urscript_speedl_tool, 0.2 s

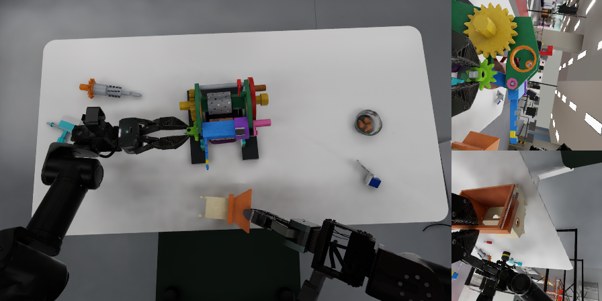R 47 733 -25, -78 54 32, -55 -83 4, 5. L -110 750 175, 100 0 7, 7 -18 -98, 20. Camera 867, -1 99 17, 100 1 0

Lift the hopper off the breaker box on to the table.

speedl(in_tool([-0.001, 0.000, -0.003, 0.00, 0.00, 0.00]), a=5) # right
rq_move(255) # right
speedl(in_tool([0.000, 0.000, 0.000, 0.00, 0.00, 0.00]), a=5) # left
rq_move(238) # left
